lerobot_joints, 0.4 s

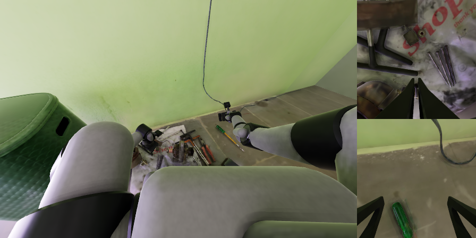R joints -28 0 24 -41 -27 18 -14, 688 -339 154, 73 -13 -67, 3 -98 22, 89. L joints -2 47 -24 -115 21 77 -12, 404 246 101, 10 -2 -100, -53 -85 -4, 5. Torso joints 14. Base. Camera 61 61 750, 70 0 -71, 0 -100 0
{"right_j1.pos": -28.5, "right_j2.pos": -0.4, "right_j3.pos": 24.1, "right_j4.pos": -41.0, "right_j5.pos": -26.6, "right_j6.pos": 17.7, "right_j7.pos": -14.2, "right_grip.pos": 99, "left_j1.pos": -1.6, "left_j2.pos": 46.8, "left_j3.pos": -23.8, "left_j4.pos": -114.6, "left_j5.pos": 21.1, "left_j6.pos": 77.0, "left_j7.pos": -11.8, "left_grip.pos": 6, "t1.pos": 14.3, "forward.pos": 0.0, "left.pos": 0.0, "turn_left.pos": 0.0}

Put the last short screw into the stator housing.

{"right_j1.pos": -28.5, "right_j2.pos": -0.4, "right_j3.pos": 24.1, "right_j4.pos": -41.0, "right_j5.pos": -26.6, "right_j6.pos": 17.7, "right_j7.pos": -14.2, "right_grip.pos": 99, "left_j1.pos": -12.3, "left_j2.pos": 63.5, "left_j3.pos": -35.2, "left_j4.pos": -116.2, "left_j5.pos": 18.8, "left_j6.pos": 67.2, "left_j7.pos": -22.8, "left_grip.pos": 0, "t1.pos": 14.3, "forward.pos": 0.0, "left.pos": 0.0, "turn_left.pos": 0.0}
